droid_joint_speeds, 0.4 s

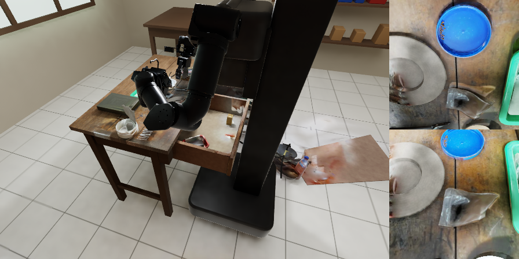R joints 3 -33 17 -120 -132 57 -81, 270 -100 114, 8 43 -90, -2 -90 -43, 89. L joints -5 44 -27 -118 133 51 64, 277 84 117, 5 -53 -85, -2 -85 53, 90. Camera -142 873 687, 24 -70 -68, -95 -32 -1

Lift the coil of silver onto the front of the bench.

done
